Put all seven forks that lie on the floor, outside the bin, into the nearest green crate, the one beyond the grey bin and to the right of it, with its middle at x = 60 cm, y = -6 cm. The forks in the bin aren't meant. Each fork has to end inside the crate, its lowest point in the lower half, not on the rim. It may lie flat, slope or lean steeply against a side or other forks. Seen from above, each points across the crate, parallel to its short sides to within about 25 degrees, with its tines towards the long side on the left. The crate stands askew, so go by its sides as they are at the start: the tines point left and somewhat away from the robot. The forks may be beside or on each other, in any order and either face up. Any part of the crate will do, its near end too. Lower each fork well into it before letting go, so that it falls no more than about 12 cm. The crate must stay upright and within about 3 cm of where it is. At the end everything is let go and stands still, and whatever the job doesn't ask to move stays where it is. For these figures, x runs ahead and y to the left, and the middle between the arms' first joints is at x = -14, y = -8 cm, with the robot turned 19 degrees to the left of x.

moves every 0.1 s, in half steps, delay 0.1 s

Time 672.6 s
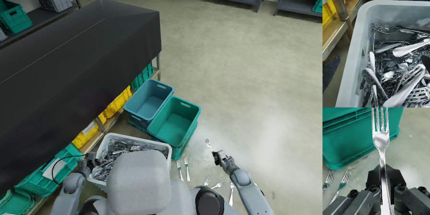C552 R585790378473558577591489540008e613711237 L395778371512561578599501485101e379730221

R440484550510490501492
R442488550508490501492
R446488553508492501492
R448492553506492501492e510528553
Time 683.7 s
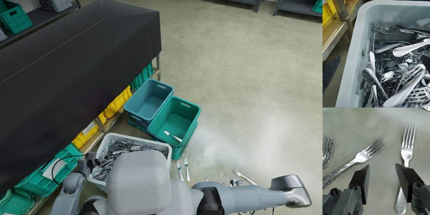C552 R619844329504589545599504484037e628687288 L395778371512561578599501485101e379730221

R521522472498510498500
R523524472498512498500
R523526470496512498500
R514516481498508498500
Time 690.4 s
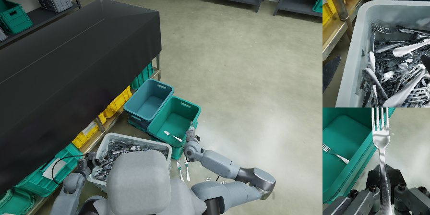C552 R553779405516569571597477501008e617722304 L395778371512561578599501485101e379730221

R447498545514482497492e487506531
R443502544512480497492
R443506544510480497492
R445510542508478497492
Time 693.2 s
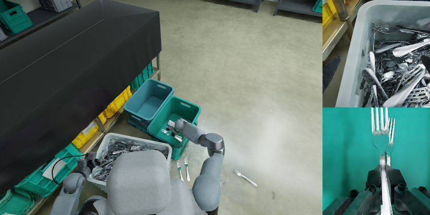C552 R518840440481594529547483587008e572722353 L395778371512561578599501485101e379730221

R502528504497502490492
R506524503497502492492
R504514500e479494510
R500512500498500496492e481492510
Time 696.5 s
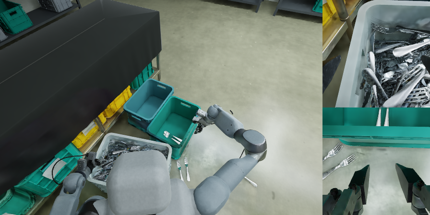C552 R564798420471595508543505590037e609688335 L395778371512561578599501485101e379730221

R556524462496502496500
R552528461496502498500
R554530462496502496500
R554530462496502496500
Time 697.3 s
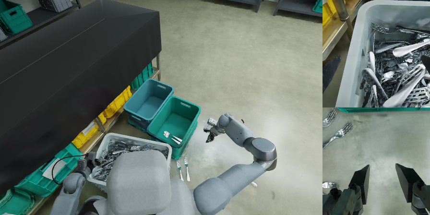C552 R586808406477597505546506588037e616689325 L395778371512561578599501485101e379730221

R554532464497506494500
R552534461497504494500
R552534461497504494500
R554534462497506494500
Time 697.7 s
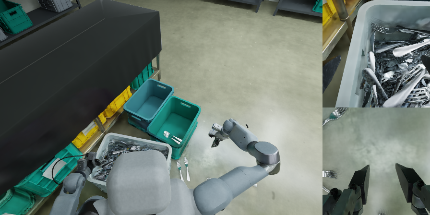C552 R596815399482598504549505587037e618690321 L395778371512561578599501485101e379730221

R556534462495506493500
R556534462495504491500
R556532464497506492500
R554532462497506494500
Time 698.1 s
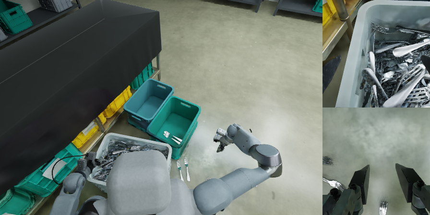C552 R607821392487599502553505585037e619691319 L395778371512561578599501485101e379730221

R555532460497506494500
R555532460495506491500e508514481
R555530458495506491500e506514481
R553528459497506494500
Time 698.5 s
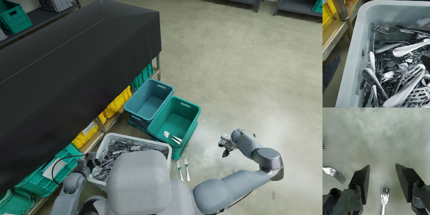C552 R618827384493600500556504583037e621693316 L395778371512561578599501485101e379730221

R555528460497506492500
R555528460497506492500
R553526457497506494500
R557526456497506494500
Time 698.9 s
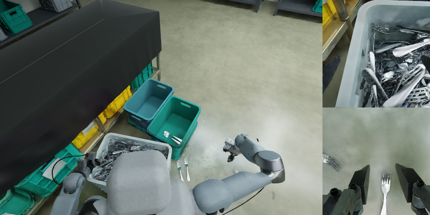C552 R628833376498600498559503581037e621694314 L395778371512561578599501485101e379730221

R557526456497506492500
R555526456497504492500
R555528456497504492500
R557528456497506492500
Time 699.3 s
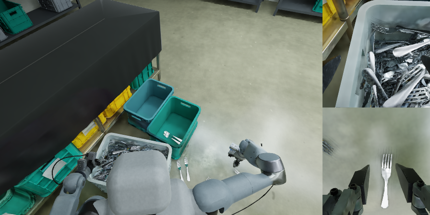C552 R639838368503600497562501579037e622696312 L395778371512561578599501485101e379730221

R555530458497506492500
R552532461497504492500
R548536463497504492500e496526496
R529522477e499520494
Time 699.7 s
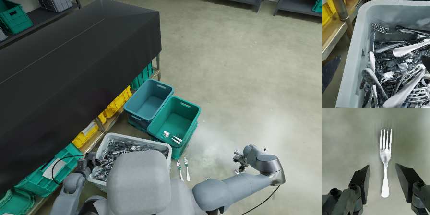C552 R650844360509599495564498577037e621698312 L395778371512561578599501485101e379730221

R524522480500504496500
R526524483500502496500
R529526477499502494500
R517516488
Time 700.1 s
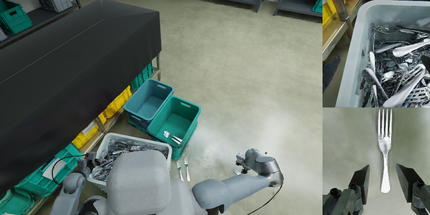C552 R656849356512599494566496575037e621702311 L395778371512561578599501485101e379730221

R511516491
R511516493500502498500
R513516491
R509514491498502498500
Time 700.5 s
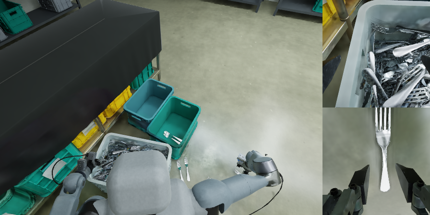C552 R659852354514599494566495575037e620705312 L395778371512561578599501485101e379730221

R509512493
R509512495500500496500
R509512495
R505512492
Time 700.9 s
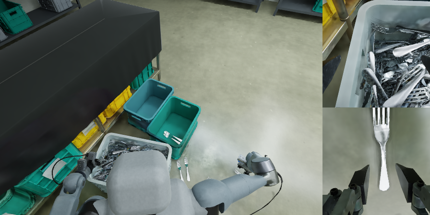C552 R661854353516598494567493574037e619707313 L395778371512561578599501485101e379730221

R502508496
hold
hold
hold
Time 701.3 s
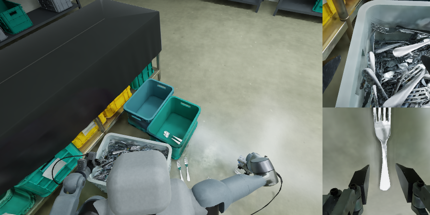C552 R662855352517598494567493574037e619708313 L395778371512561578599501485101e379730221

hold
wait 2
R506520501
R514538501500496500500
R514540499
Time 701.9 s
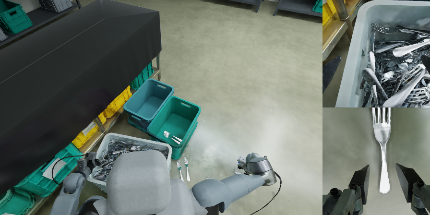C552 R662858353516599494566494575037e617710314 L395778371512561578599501485101e379730221

R516532498
R512522497
R506516499
R504506498500500498462
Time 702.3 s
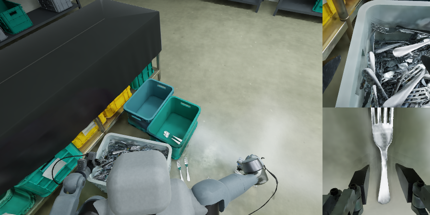C552 R663864353516598494565494576037e613718317 L395778371512561578599501485101e379730221

R502502500500500498462
R500500500498500500474
R500498498498500500492
R500498500500500500492
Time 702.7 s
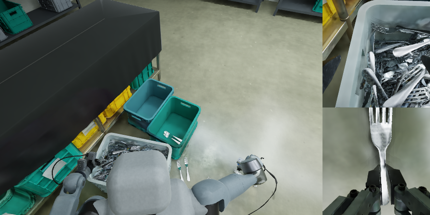C552 R664865353517598494565493575008e612719317 L395778371512561578599501485101e379730221

R500500500500500500492
R500480500
R500460500
R484432514497500506492
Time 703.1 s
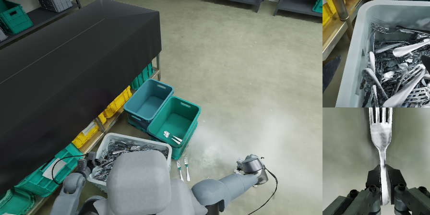C552 R664863352517598494565494576008e614716317 L395778371512561578599501485101e379730221

R463418526493498511492
R454434539495498512492
R458456536497500508492
R476480520
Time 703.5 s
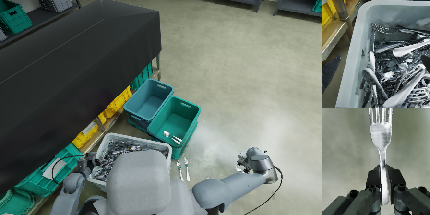C552 R658849357512599489565501576008e618706315 L395778371512561578599501485101e379730221

R493492507
Re503504490
Re503504490
hold
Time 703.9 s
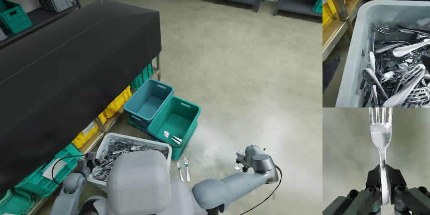C552 R656847358511599489565501576008e619704315 L395778371512561578599501485101e379730221

hold
hold
hold
hold
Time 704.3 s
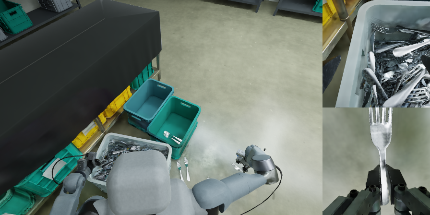C552 R656847358511599489565501576008e619705315 L395778371512561578599501485101e379730221

hold
hold
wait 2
R482482514500500504492
R463464526497498508492
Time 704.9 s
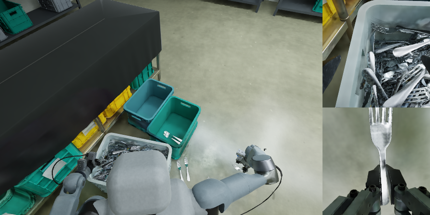C552 R655847358510599488565502576008e619704315 L395778371512561578599501485101e379730221

R440446550497498510492
R425434562497498512492
R418430570499498512492
R418428568499498512492
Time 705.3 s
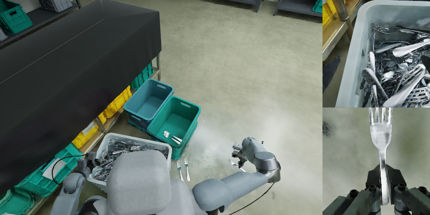C552 R644836366504599484564510576008e620699316 L395778371512561578599501485101e379730221

R419430566499498512492
R420430568501498512492
R416430568501496512492e495490513
R419430566501496512492e492492515
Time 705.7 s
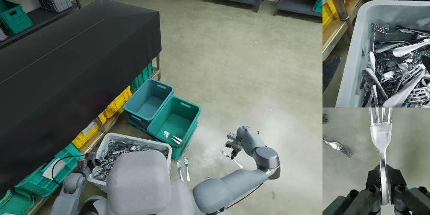C552 R628822377496598482562516576008e619695319 L395778371512561578599501485101e379730221

R415428565503496514492
R419426564503494512492
R419424562505494513492
R419424562507494513492
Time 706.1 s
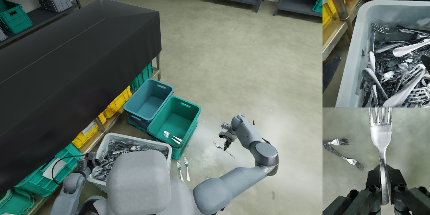C552 R612807389488598482559522578008e617693322 L395778371512561578599501485101e379730221

R419424558506494515492
R418424556506492515492
R413428557508492515492
R409432559510492515492
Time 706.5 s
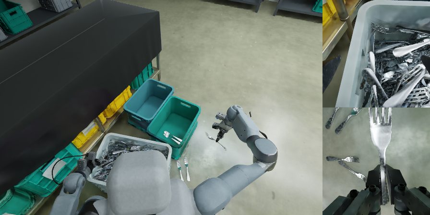C552 R596793399479597485553524581008e615690326 L395778371512561578599501485101e379730221

R420450550509492513492
R433464541507494511492e481478530
R440476536503494508492e476478534
R448482537504494504492
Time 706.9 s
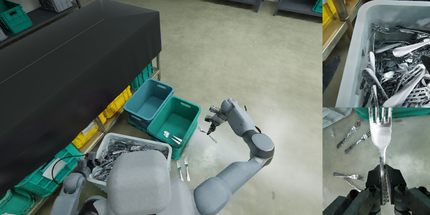C552 R580784408470595488547525585008e612687331 L395778371512561578599501485101e379730221

R442486538503496506492
R440488538501496506492
R440492538
R438494538502496504492e459488542
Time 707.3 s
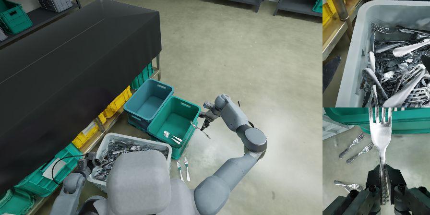C552 R569781415467594489543526587008e606686338 L395778371512561578599501485101e379730221

R438494538502496504492e457486542
R446496538502498502492
R441496540
R442500538500498502492
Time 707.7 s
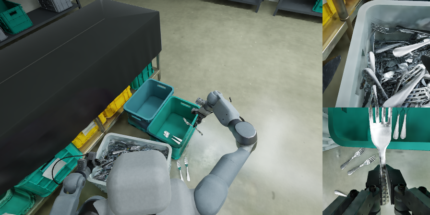C552 R556780423465593488540526588008e598685346 L395778371512561578599501485101e379730221

R436500535
R438500536502498504492e446494536
R438504536e446494534
R446508536
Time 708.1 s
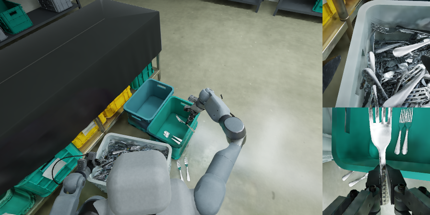C552 R542781429462592488538528588008e588686354 L395778371512561578599501485101e379730221

R440514534
R441520530
R445532526502502500492
R447538523504502500492
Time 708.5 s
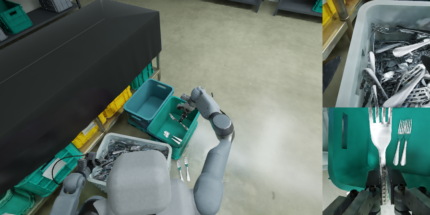C552 R530784435463592488538527589008e577689360 L395778371512561578599501485101e379730221

R454550513504502498492
R459558510e461520512
R468564503502502496492e467522509
R486568501505502492492
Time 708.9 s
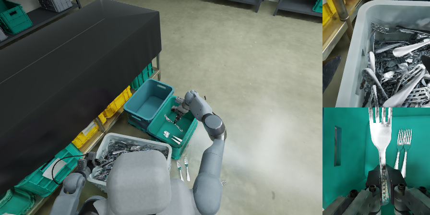C552 R521794438463593491539524589008e570694362 L395778371512561578599501485101e379730221

R487568495503502494492
R481568490502502496492
R483568490504502496492
R491570489503502494492
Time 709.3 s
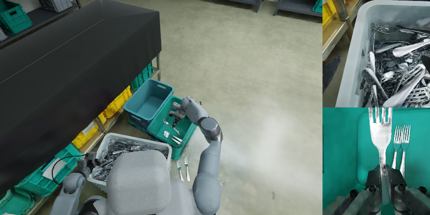C552 R519808438468594495542519589008e566700362 L395778371512561578599501485101e379730221

R489570487503502494492
R489570489505502492492
R495568489505504490492
R491568487505504490492
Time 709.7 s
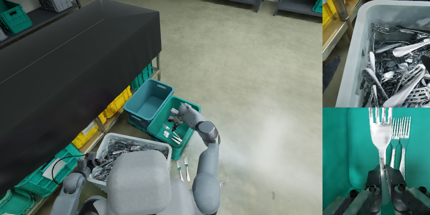C552 R519822436473596499545513588008e564707361 L395778371512561578599501485101e379730221

R489568487505504490492
R491566489505502488492
R493542493503502492492
R496534498503502492492
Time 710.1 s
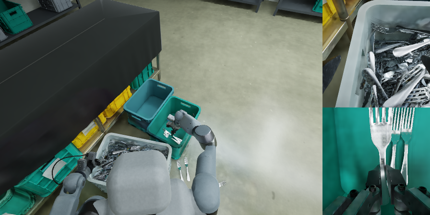C552 R518835434480598503548507588008e560714360 L395778371512561578599501485101e379730221

R504534502505504490492
R496536498505502490492
R496530498505502492492e478506502
R498522500503502492492e477502504
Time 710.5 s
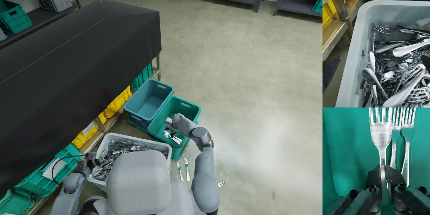C552 R518842433486599506550501586008e557717360 L395778371512561578599501485101e379730221

R504516502503500490492
R499514506505500494492
R500516502503500494492
R500516502503502494492
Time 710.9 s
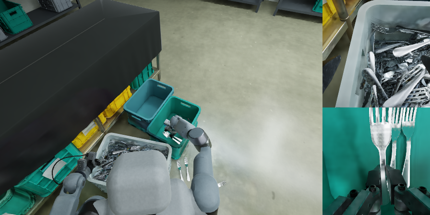C552 R518846433492599509551497586008e554718360 L395778371512561578599501485101e379730221

R498508504
R498506502502500498530
R498506504502500496530
R496504500500500498524e487496505
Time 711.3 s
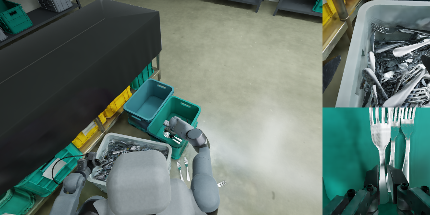C552 R519848434494599510551494586021e552719359 L395778371512561578599501485101e379730221

R496502500500500500508e489494505
R505498507
R499496508
R497498506
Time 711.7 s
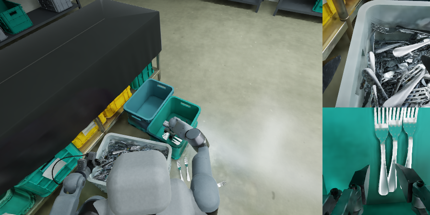C552 R518849433495599510551494586037e551719360 L395778371512561578599501485101e379730221

R495498506
R498498502
hold
hold
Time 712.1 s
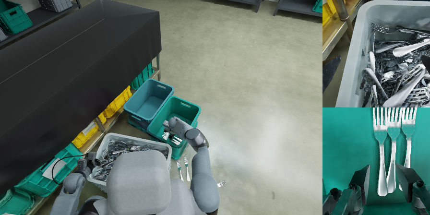C552 R518848434495599510551494586037e551719360 L395778371512561578599501485101e379730221

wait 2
R500472496499498508500
R501442492500498518500
R507406487503498526500
R503388472503496530500
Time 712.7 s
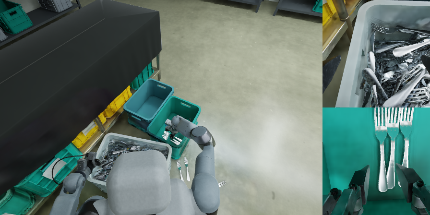C552 R519841433487599511551498586037e562713359 L395778371512561578599501485101e379730221

R502384458505494529500
R503386450509496527500
R509392439509500525500
R513396433510502521500e611440425
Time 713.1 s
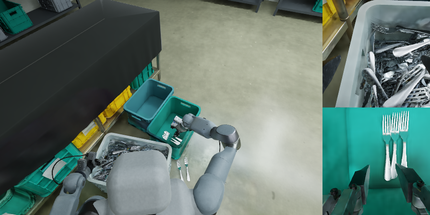C552 R524819425468594515550503586037e590699351 L395778371512561578599501485101e379730221

R518404427510506519500e602444414
R527410420510508515500
R528436425507510511500
R519454434503510508500
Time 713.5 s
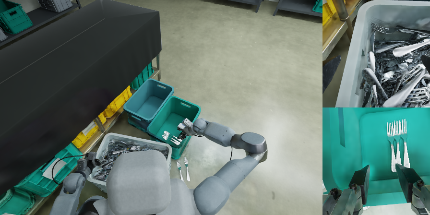C552 R530800412459588525556502583037e610689333 L395778371512561578599501485101e379730221

R521472436501512506500
R527484434502516504500
R527506433500518504500
R523522432498520502500
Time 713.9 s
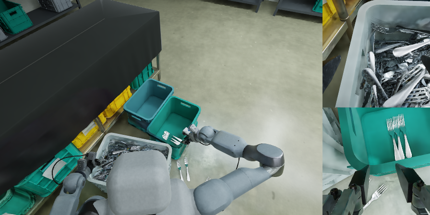C552 R536795400459586532565503576037e620688318 L395778371512561578599501485101e379730221

R521540438494522499500
R514548441494520501500
R513558449494520499500
R515564453494520497500
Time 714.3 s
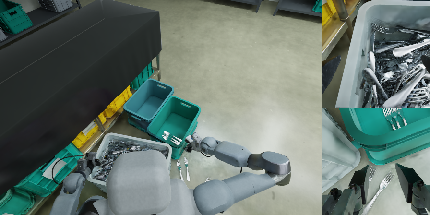C552 R541803389464586536576505564037e623689311 L395778371512561578599501485101e379730221

R506566458494518497500
R504568460494520497500
R504570464494520497500
R504570464494520497500
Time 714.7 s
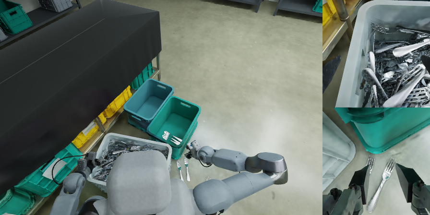C552 R543816382472588539586505551037e622693313 L395778371512561578599501485101e379730221

R505572468496520498500
R505572470496520498500
R505574470496522498500
R505572470496524496500
